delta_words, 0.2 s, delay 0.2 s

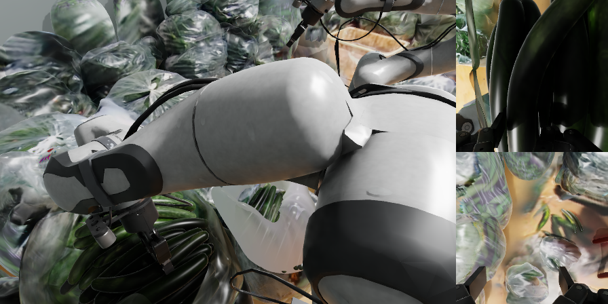R 279 432 1150, -45 87 19, 39 0 92, 88. L -150 591 235, 31 85 -42, -60 52 61, 45. Camera 1332, 0 70 72, 100 0 0

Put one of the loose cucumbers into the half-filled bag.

L right 2 down 6 near 5 tipaway 1 cw 1 tipleft 1 close 4
